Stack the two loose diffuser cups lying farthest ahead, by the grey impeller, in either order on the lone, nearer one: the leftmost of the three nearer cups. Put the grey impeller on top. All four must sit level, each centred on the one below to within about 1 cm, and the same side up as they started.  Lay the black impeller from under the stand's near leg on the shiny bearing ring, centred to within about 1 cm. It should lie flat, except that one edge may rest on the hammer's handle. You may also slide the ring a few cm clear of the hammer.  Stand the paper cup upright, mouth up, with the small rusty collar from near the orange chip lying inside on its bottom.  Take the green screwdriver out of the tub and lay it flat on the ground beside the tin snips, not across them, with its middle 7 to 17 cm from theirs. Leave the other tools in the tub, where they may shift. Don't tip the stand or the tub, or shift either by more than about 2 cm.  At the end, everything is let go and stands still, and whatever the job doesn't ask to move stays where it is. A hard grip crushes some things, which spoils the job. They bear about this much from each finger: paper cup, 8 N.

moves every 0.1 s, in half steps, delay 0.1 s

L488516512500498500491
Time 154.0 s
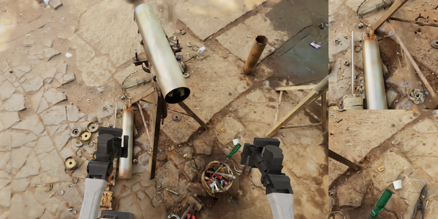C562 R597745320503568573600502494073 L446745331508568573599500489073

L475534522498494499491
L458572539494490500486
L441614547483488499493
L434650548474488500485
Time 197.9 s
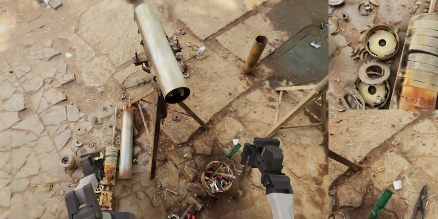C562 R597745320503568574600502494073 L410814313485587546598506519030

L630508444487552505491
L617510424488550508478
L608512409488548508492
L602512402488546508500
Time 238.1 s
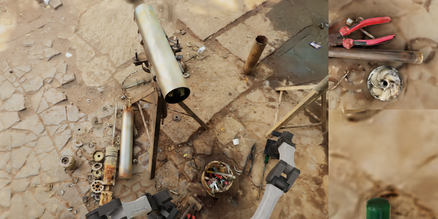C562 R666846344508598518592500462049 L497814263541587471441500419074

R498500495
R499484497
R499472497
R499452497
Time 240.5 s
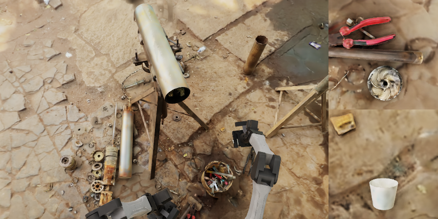C562 R619831357495596527599502511062 L497814263541587471441500419074

R503450523512498497500
R503454523510500498500
R502470516507500499500
R501490509
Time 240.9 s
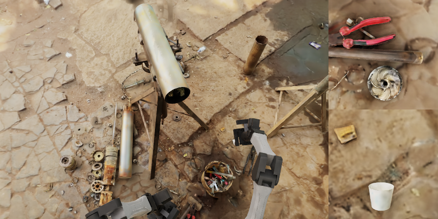C562 R619826360496595531599500511062 L497814263541587471441500419074

hold
R499502502
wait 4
R499504502
R498506499
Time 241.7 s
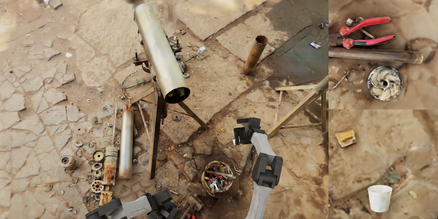C562 R620824361497594533599500511062 L497814263541587471441500419074

R497506497
R498508495
R498508495
R498508495
R500508496
R500508496
R500508496
R500508496
R499526508
R498544521
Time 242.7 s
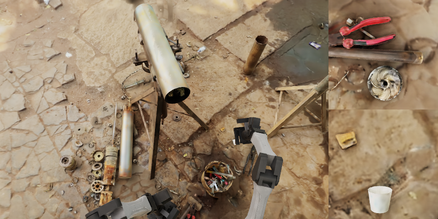C562 R619824362497594533599500512062 L497814263541587471441500419074

R498558530
R495566526
R497558523
R499546519
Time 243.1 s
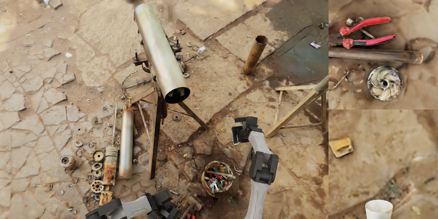C562 R619833366496595532599500513062 L497814263541587471441500419074

R500536515
R501532513
R498532510
R498532506
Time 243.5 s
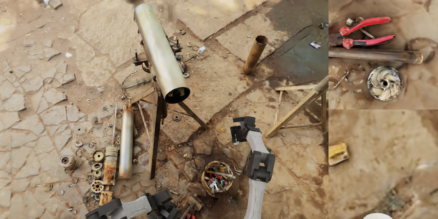C562 R619838369496594533599500513062 L497814263541587471441500419074

R498530504
R498528504
R498526504
R498526504
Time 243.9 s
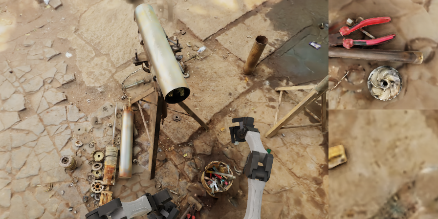C562 R619841370496594533599500513062 L497814263541587471441500419074

R499522502
R500518500
R501514498
R501510498
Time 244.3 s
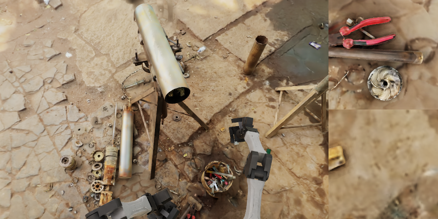C562 R619843370496594533599500513062 L497814263541587471441500419074

R501510498
R501510498
R501510498
R501506498
hold
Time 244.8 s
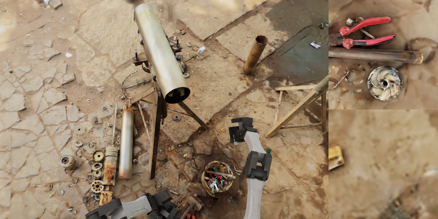C562 R619844370496595532599500512062 L497814263541587471441500419074

hold
hold
R502500501499500497483
R501500498498500499483
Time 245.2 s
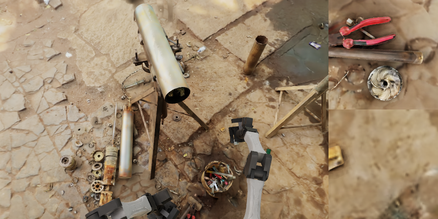C562 R619844370496595532599501512051 L497814263541587471441500419074

R500500500500500500494
hold
hold
hold
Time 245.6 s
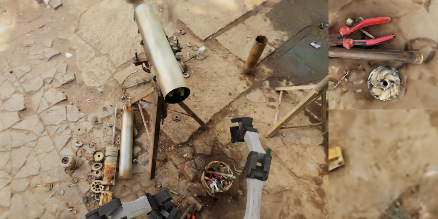C562 R618844371496595532599500512045 L497814263541587471441500419074

hold
R501502498500500500493
R501502498500500500493
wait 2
R500502496
R500502496
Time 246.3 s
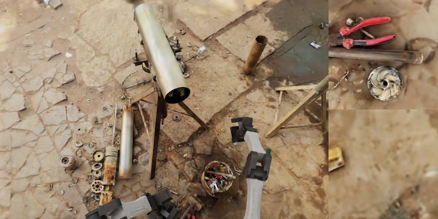C562 R618844371496594533599500512039 L497814263541587471441500419074

R500502496
R500502496
R500502496
R500502496
R500502496
R500500496
R500500496
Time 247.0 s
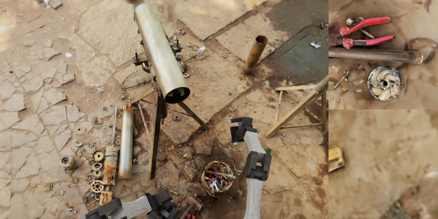C562 R618844371496594533599500512039 L497814263541587471441500419074

R502500496
R503496499
R503492503
R503492503
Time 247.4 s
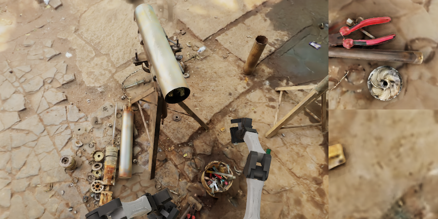C562 R618845370495595532599501512039 L497814263541587471441500419074

R503492503
R503492503
R502492505
R502494505
R502494505
R502494505
R500494504
R502494505
R502494505
R500494504
R500494504
R500494504
R500494504
R500494504501500498505
R500494504501500498505
R502494505
